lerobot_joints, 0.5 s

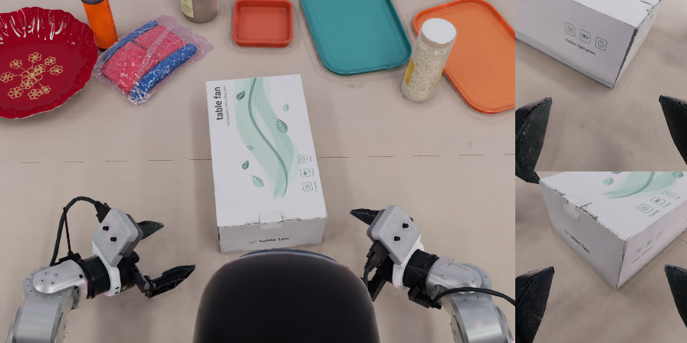R joints -12 -38 2 -18 23 29 46, 291 -87 85, 51 79 -34, 84 -53 4, 81. L joints -3 39 6 -9 -27 23 -52, 276 142 61, 55 -75 -37, -77 -63 14, 81. Camera -60 14 815, 52 2 -85, 5 -100 1
{"right_j1.pos": -12.1, "right_j2.pos": -38.2, "right_j3.pos": 1.9, "right_j4.pos": -18.2, "right_j5.pos": 23.3, "right_j6.pos": 28.5, "right_j7.pos": 45.8, "right_grip.pos": 100, "left_j1.pos": -2.6, "left_j2.pos": 38.9, "left_j3.pos": 6.3, "left_j4.pos": -8.6, "left_j5.pos": -26.8, "left_j6.pos": 23.2, "left_j7.pos": -52.4, "left_grip.pos": 100}

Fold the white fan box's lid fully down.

{"right_j1.pos": -17.6, "right_j2.pos": -36.1, "right_j3.pos": 5.3, "right_j4.pos": -8.3, "right_j5.pos": 22.0, "right_j6.pos": 25.7, "right_j7.pos": 47.2, "right_grip.pos": 40, "left_j1.pos": -19.5, "left_j2.pos": 39.2, "left_j3.pos": 0.4, "left_j4.pos": -3.9, "left_j5.pos": -23.6, "left_j6.pos": 37.2, "left_j7.pos": -44.0, "left_grip.pos": 55}
